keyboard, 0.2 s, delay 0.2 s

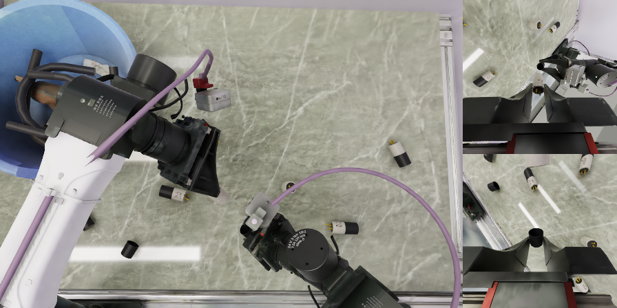R 58 588 -102, -66 69 30, 60 23 77, 31. L -23 495 -4, 66 70 -26, 64 -71 -29, 26. Camera 701, 3 99 10, 100 -3 0

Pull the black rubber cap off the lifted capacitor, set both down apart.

R> d22 f7 w47 k5 e5 l9 x31 L> a17 f19 s38 i12 e5 j9 x26
